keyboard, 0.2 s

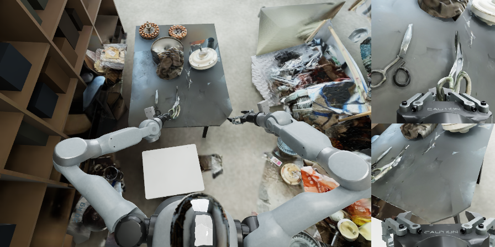R 267 1071 490, -45 76 46, 85 21 49, 100. L -98 1169 542, 25 74 62, 92 -38 9, 12. Camera 1211, 0 92 38, 100 0 0

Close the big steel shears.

L> a6 f3 w1 x12
